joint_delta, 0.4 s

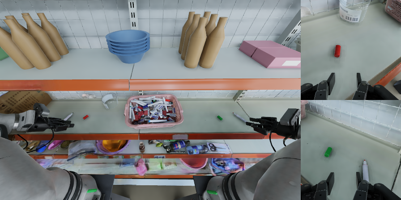R joints 31 -76 -115 -143 -36 145 -91, 337 -593 67, 69 45 -57, 58 -81 6, 45. L joints -28 -80 112 -153 65 134 52, 319 494 59, 46 -48 -74, -57 -80 16, 45. Camera -29 2 622, 70 1 -71, 1 -100 -1

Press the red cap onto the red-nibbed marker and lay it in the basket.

R526480503559525481518501 L497485532492543569534499
